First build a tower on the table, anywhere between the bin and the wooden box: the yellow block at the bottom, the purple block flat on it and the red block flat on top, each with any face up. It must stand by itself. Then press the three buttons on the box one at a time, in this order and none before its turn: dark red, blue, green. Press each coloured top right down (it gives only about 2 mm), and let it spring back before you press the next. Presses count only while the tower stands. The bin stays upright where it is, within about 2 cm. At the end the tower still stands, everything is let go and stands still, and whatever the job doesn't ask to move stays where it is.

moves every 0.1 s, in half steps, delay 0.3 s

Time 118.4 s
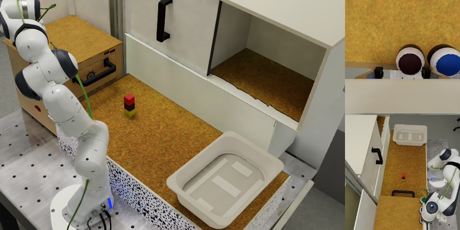C542 R351752646492599508575511434064e402714532

hold
hold
hold
R501502498500500500460
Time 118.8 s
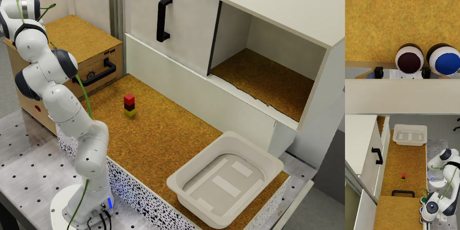C542 R351752645492599507575511434064e402713532

R501504498500500500460
R501508498500500500460
R503512499500500500470
R503520499500500500483
R503526499
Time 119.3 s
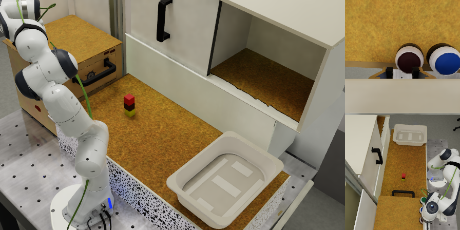C542 R351752645492599507575511434024e402713532

R502532501
R501534503
R500530504
R500528504
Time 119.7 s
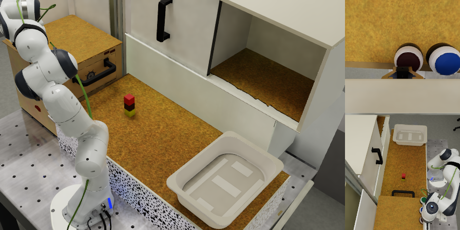C542 R351753645493600506575510434000e402713532

R500526504
R500524504
R500524504
R500524504
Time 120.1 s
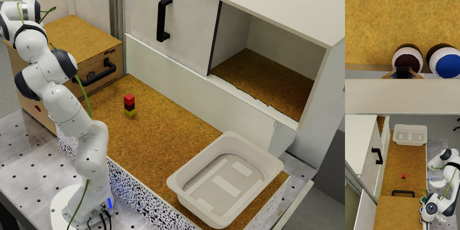C542 R352756645493600506574509434000e402713531

R500524504
R500520504
R500518504
R500518504
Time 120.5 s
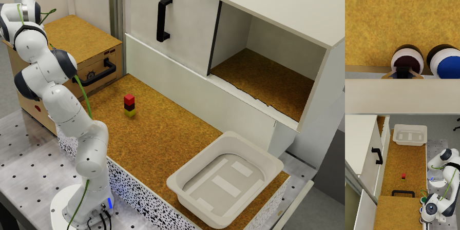C542 R352758645493600506574509434000e402713531

R500518504
R500518504
R500518504
R501518503
R500518500
R501518498
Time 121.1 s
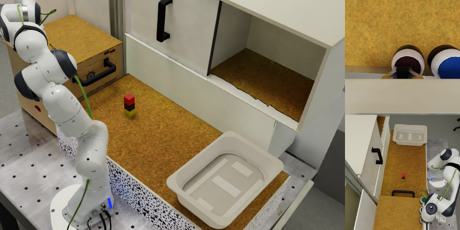C542 R351758645493600507574510434000e402713531

R501494498
R501470498
R513458489
R525448479
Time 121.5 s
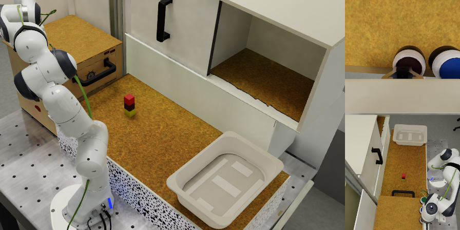C542 R351758645493599508575511434000e402713530

R542450459
R558456442
R564474430494500503500
R559494432492500507500e629448471
R547512441490500510500e591464469
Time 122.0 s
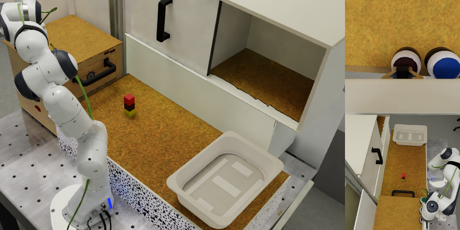C542 R354754644494599510575511435000e404712528

R533530459489500508500
R523534474495500502500
R510524485
R503520490
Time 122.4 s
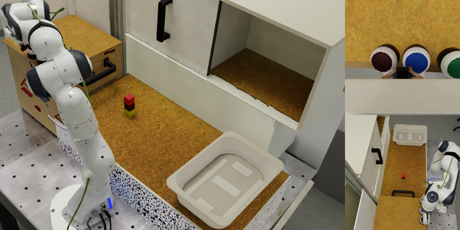C542 R363751636492599509575511434000e417705522

R501516494
R502510496
R501506498
R501502498
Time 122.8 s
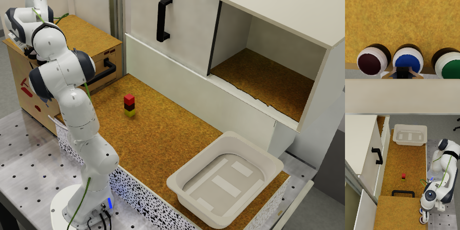C542 R365756633491599506575511435000e419705520

R501504498
R501508498
R499512497
R499514497
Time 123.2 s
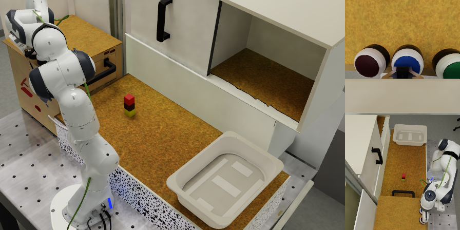C542 R366757633491599506575511435000e419705520

R499512497
R500512496
R500512496
R500512496
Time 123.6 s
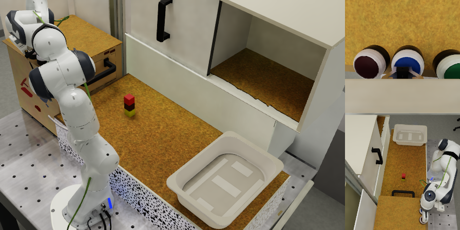C542 R366758633491599507575511435000e419705520

R500512496
R500512496
R500512496
R500512496
R500516496
R500522496
R500522496
R501522494
R501522494
R501522494
R501522494
R501522494
R501522494
R501522494
R501496494
R501468494
R512458481
R523448469
R541452449
R552462432501502494500
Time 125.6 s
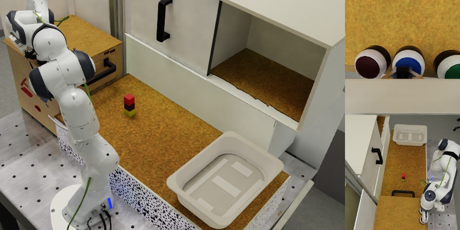C542 R365758634490599507575512435000e419705519

R556482424502502492500
R556500424503502490500
R550510431503502490500
R540522442500502491500
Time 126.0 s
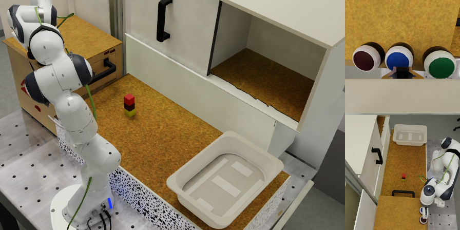C542 R371751628488599506575513435000e416705511

R532528453499502493500
R522524467498502495500
R515524476498502495500
R508524484
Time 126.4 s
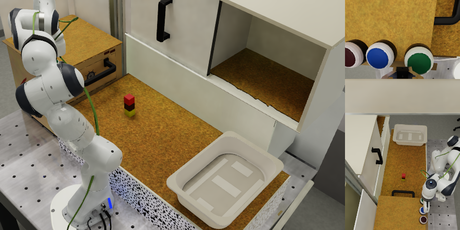C542 R377753621490599508575513435000e413707501

R504520488
R501516489
R500512491
R498514490
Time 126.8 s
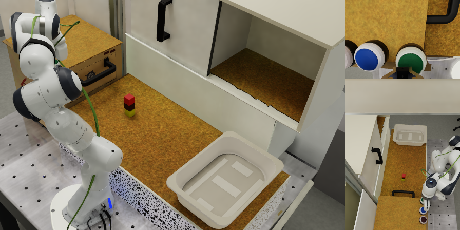C542 R379755619490599507575512434000e412708498

R498518490
R498522490
R498524490
R498520490
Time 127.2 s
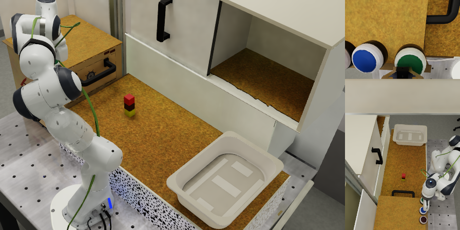C542 R379757619490599507575512434000e412708498

R498514490
R498512490
R498512490
R498512490
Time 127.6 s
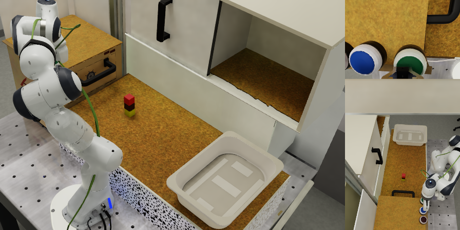C542 R379758619490599507574512434000e412708498

R498512490
R498512490
R499512493
R501512494
R502512496
R502512496
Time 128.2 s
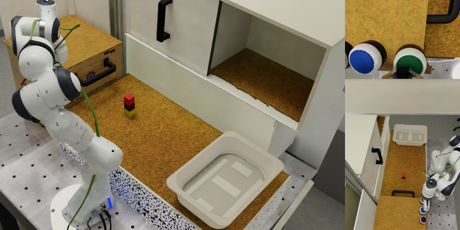C542 R379758618491599508575512435000e411708497

R502516496
R502522496
R502522496
R502522496
R502522496
R502522496
R502522496
R502522496
R502522496
R502522496
R502492496
R502464496
R502434496
R503404499
R505388503
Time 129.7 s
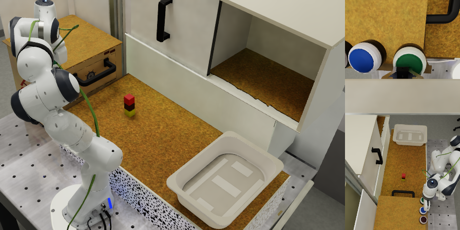C542 R379758618492599509575512435000e410709496

R509388505
R511416506
R512446507497504496500
R514468507497504496500
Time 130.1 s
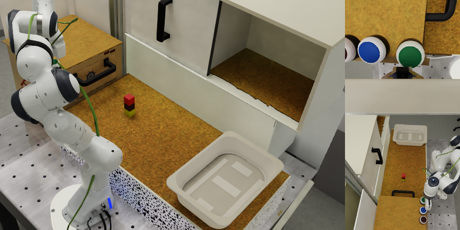C542 R378747617490599508576512436000e410709496

R516476508496506495500
R516478508496506495500
R516478508496506495500
R511480508
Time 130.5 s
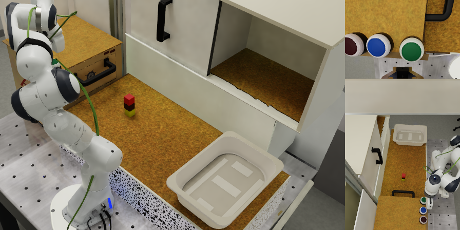C542 R377743617490599508576513436000e410709497

R504486509
R501494507
R499500506
R497502505
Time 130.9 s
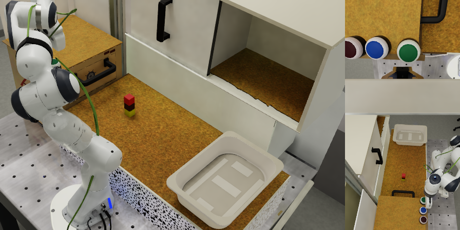C542 R379741617493599508574510434000e411708498

R496504503
R494502499
R493502496
R494502494
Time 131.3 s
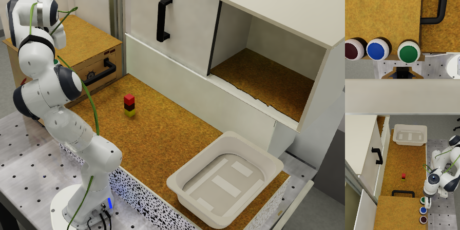C542 R380740618492599506574510434000e412708499

R496500495
hold
hold
hold
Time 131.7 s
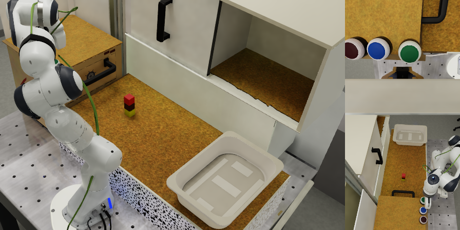C542 R379740618492599506574510434000e412707500

hold
R503500499503500499540
R503500499503500499540
R503500499503500499540
R503500499503500499540
R503500499503500499535
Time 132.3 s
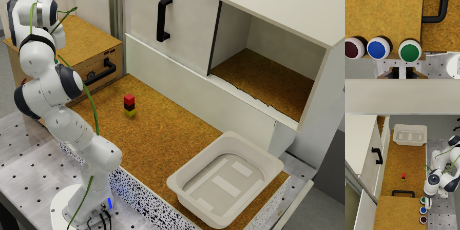C542 R379740618492599506575510434031e412707500

R503500499503500499519
R503500499503500499506
hold
hold
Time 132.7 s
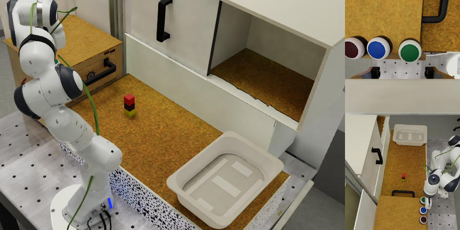C542 R379740618492599506575510434079e412707500

hold
R501504498
R503504499
R503504499
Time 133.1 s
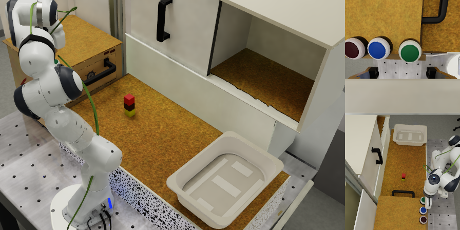C542 R379740618492599507574510434079e412708500

R503504499
hold
hold
hold
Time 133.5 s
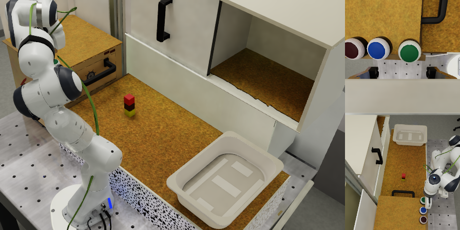C542 R379740618492599507574510434079e412708499

hold
hold
hold
hold
